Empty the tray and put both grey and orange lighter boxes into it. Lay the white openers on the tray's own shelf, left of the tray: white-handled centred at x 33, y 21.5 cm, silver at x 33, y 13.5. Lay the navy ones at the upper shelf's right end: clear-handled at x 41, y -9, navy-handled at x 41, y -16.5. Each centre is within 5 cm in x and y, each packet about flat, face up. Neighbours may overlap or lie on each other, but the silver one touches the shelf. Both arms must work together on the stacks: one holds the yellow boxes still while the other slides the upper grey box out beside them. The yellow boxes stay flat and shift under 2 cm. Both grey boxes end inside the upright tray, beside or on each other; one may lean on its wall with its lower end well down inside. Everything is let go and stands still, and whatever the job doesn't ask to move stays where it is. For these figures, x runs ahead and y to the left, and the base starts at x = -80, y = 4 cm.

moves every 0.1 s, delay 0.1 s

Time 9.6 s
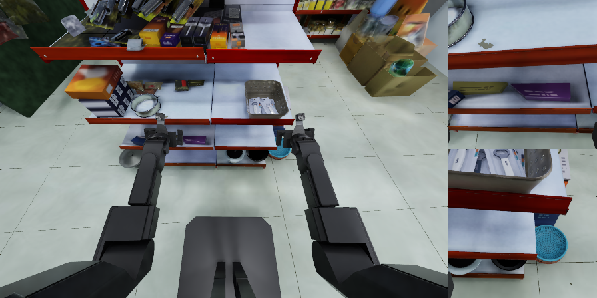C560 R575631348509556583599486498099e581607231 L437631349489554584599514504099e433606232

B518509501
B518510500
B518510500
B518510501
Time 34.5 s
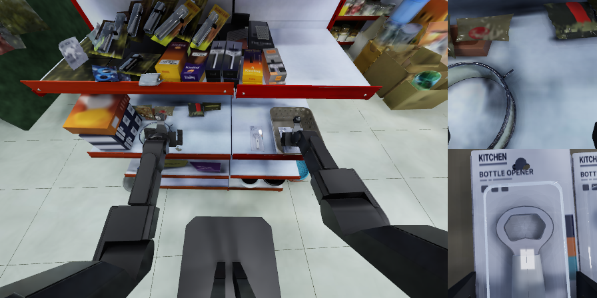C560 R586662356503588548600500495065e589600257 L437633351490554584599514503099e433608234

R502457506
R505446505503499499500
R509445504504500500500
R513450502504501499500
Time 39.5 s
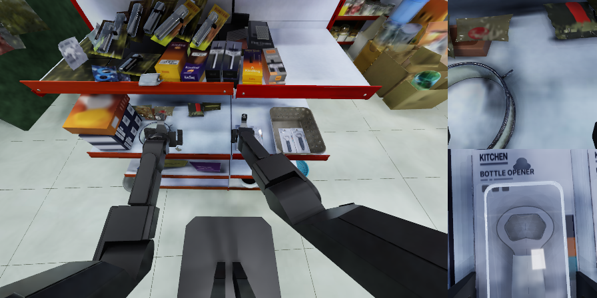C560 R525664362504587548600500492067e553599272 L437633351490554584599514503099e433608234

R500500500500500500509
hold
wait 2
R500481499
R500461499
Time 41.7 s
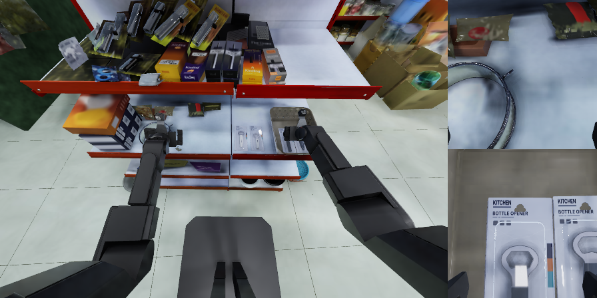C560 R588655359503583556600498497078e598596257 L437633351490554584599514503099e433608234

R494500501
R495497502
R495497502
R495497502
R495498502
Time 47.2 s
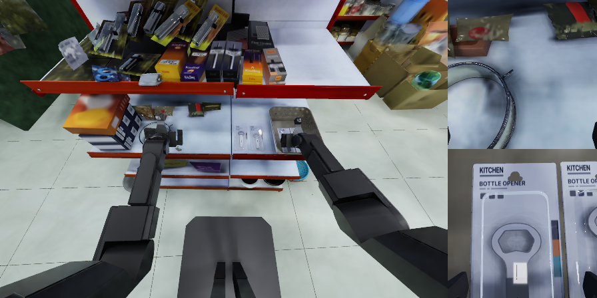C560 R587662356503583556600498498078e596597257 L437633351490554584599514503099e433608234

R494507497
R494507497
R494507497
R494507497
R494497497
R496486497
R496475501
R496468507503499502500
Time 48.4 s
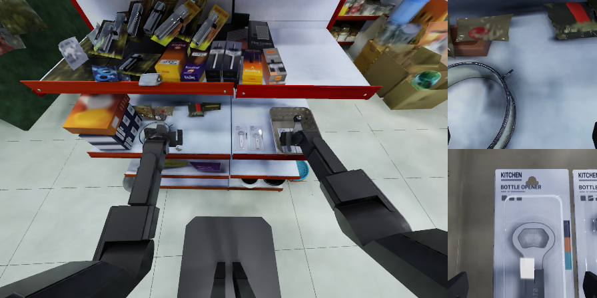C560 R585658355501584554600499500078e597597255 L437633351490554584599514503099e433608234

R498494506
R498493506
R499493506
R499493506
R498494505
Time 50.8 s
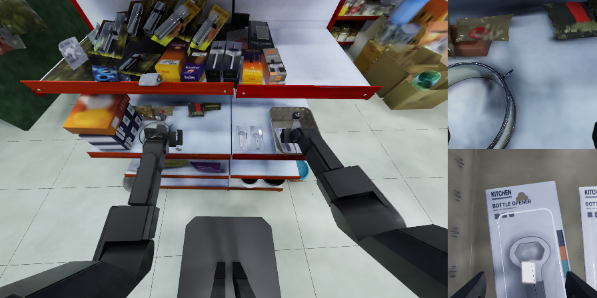C560 R582656359500583556600501499054e595597258 L437633351490554584599514503099e433608234

R502510493
R501506495
R501506495
R501506495
R500505495
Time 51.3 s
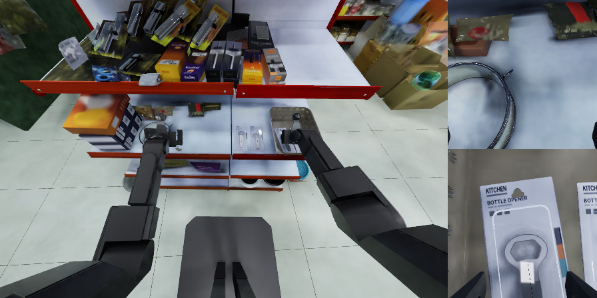C560 R583658358501583556600500498054e595597258 L437633351490554584599514503099e433608234

R500504496
R500503497
hold
hold
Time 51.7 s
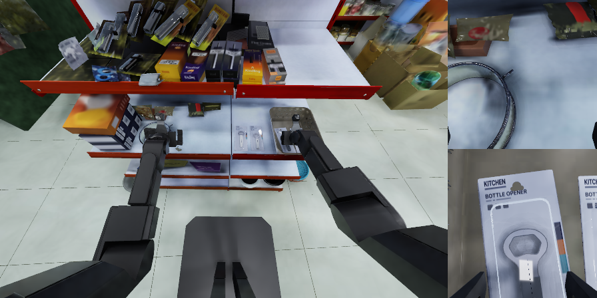C560 R583659358501584555600500499054e595597257 L437633351490554584599514503099e433608234

hold
R502499499500500500525
R504499500500500500525
R503501500500500501514
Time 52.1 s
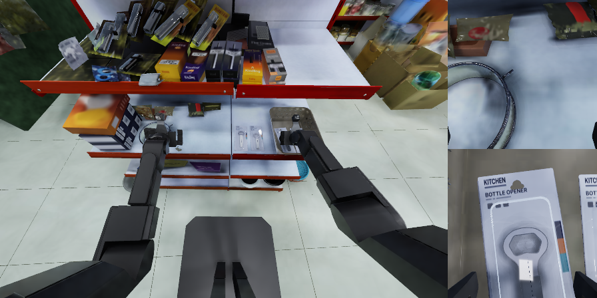C560 R583659357501584555600500499071e595597257 L437633351490554584599514503099e433608234

R504504501
R504506501
R503506501
R501505502
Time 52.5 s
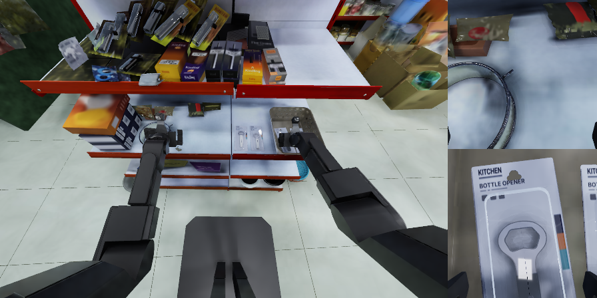C560 R584662356501584554600500499078e595597257 L437633351490554584599514503099e433608234

R500503504
R500502503
R498501503
R498501501
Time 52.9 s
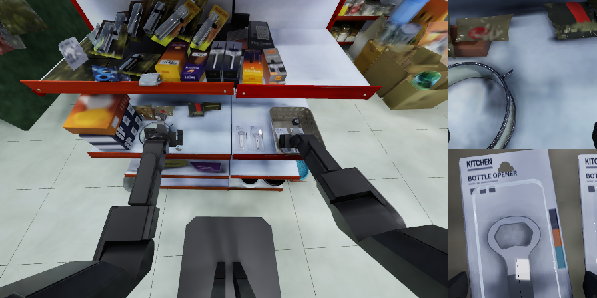C560 R585664356501584554600499499078e595597258 L437633351490554584599514503099e433608234

R497501501
R497500501
R497500501
R497500502
R497500502
R498501501
R498500500
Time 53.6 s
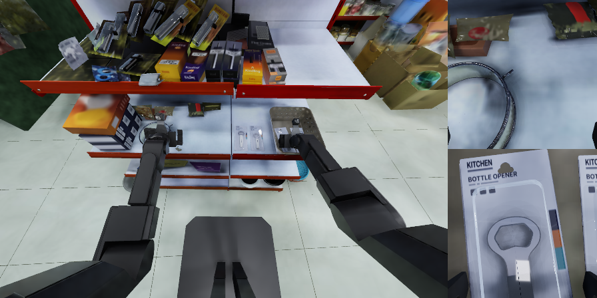C560 R585664357501584555600499499078e595597258 L437633351490554584599514503099e433608234

R498500500
R498500500
R498500500500500500484
R498500500500500500484
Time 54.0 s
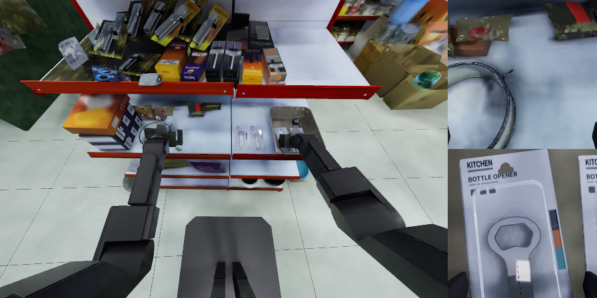C560 R585664357501584555600500499075e595597258 L437633351490554584599514503099e433608234

R500500500500500500491
R503500499500500499495
R503487502500500499495
R503474504500500500495
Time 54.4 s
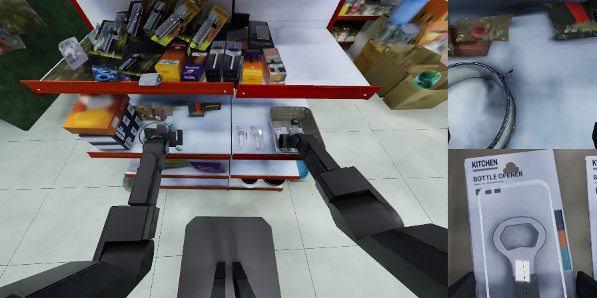C560 R584664357501584554600500499068e595597258 L437633351490554584599514503099e433608234

R503456506502500500505
R508443507504500499500
R510439508506499499500
R510442508506500500500
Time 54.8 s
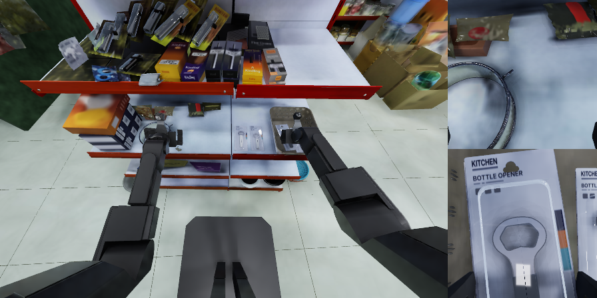C560 R584653356501586550600500499068e597597256 L437633351490554584599514503099e433608234

R506462506505500500500
R503480505505500500500
R503491502
R504492501
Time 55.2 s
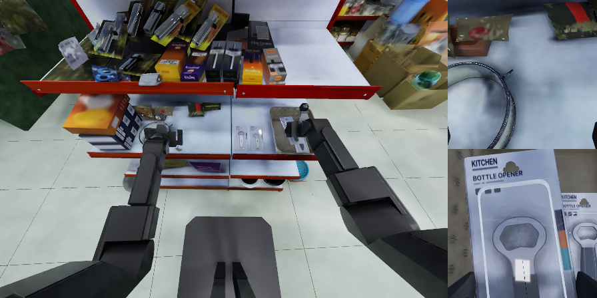C560 R585643357500585553600500499068e600596255 L437633351490554584599514503099e433608234

R503492502
R503491502
R503493502
R504495501
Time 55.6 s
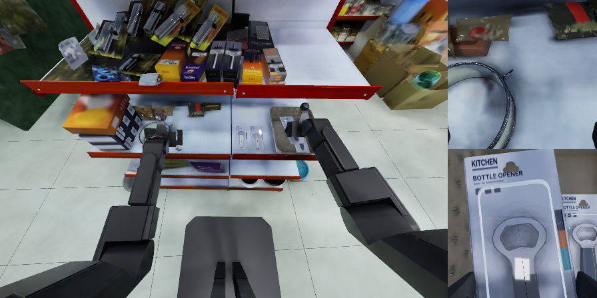C560 R585642357500584554600500499068e600596255 L437633351490554584599514503099e433608234

R503498500
hold
hold
hold
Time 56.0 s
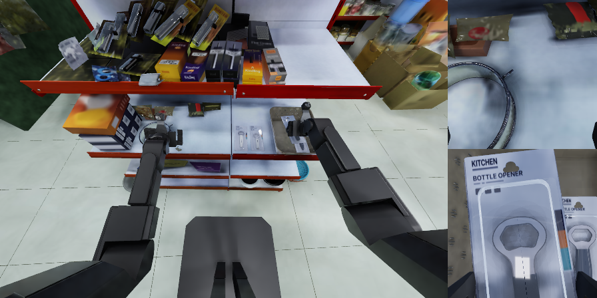C560 R586641357501584554600500499068e601596254 L437633351490554584599514503099e433608234

R502498488500502500500
R505497475500505500500
R506497466500505499500
R507495466500505499500
R508484468501505499500
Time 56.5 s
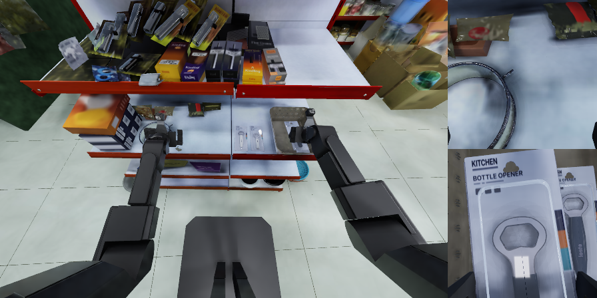C560 R587641347504585553600501492068e602598245 L437633351490554584599514503099e433608234

R509476468502505499500
R509459474503503498500
R508447479502501499500
R508432490504500498500
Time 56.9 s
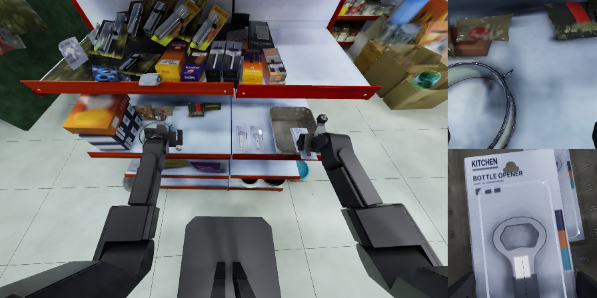C560 R591633333507586550599501485068e605598234 L437633351490554584599514503099e433608234

R507427494505500498500
R503425499505499499500
R503421505505499499500
R504421509505499499500e542457534
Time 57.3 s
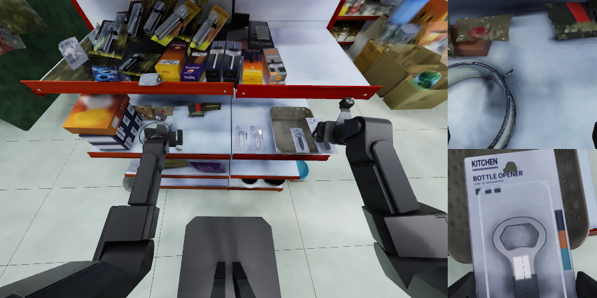C560 R593612328508586550599500484068e611594233 L437633351490554584599514503099e433608234

R503425508505499499500e568419540
R506436507502497493500
R503444509502497494500
R494464522e513454533
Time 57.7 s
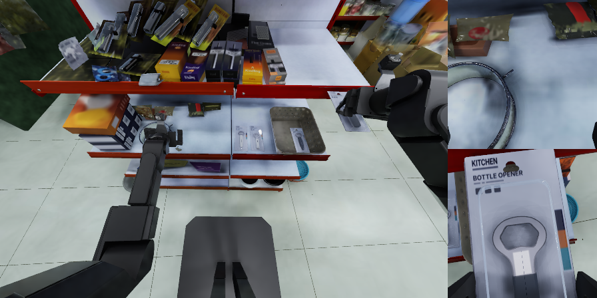C560 R596580331509584553599501483068e633567248 L437633351490554584599514503099e433608234

R501476533e503470531
R509489541
R510499544
R506506544
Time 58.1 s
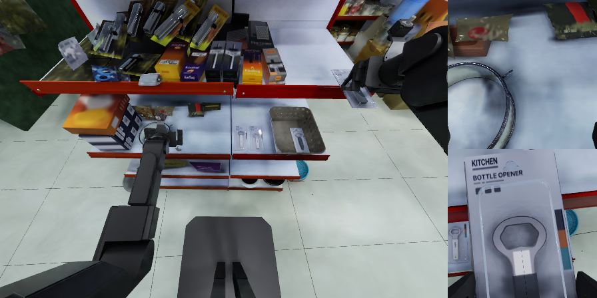C560 R596570343508583555599499486068e635555259 L437633351490554584599514503099e433608234

R504505544e490486530
R507503544e492480529
R511501543499503498500
R510503544499503500500
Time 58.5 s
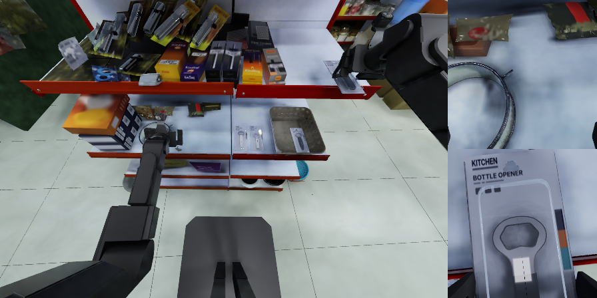C560 R598571359508583555599500486068e631551269 L437633351490554584599514503099e433608234

R503506544
R504508544e482487530
R508508544e482485530
R509521533498503498500
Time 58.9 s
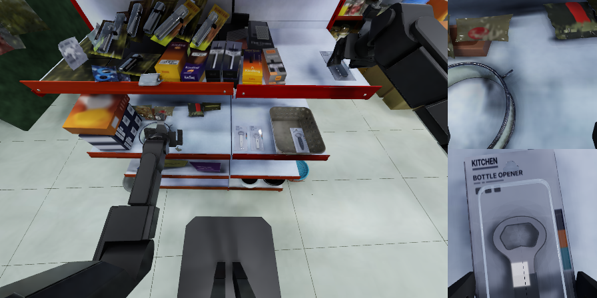C560 R599573374506583556599501487068e626549278 L437633351490554584599514503099e433608234

R504537523498502500500
R500536509497501500500
R501529501496502500500
R499512501
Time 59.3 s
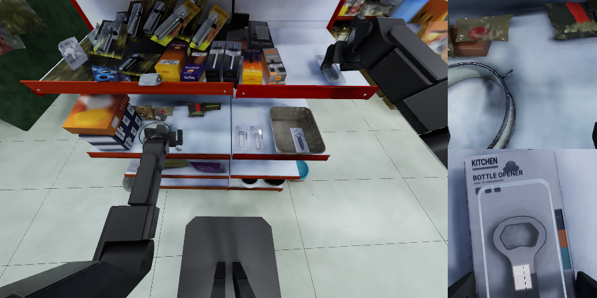C560 R602582383508583555599500485068e621550284 L437633351490554584599514503099e433608234

R498505501
R496502502
R496502502
R496502502
R496502502
R497502501
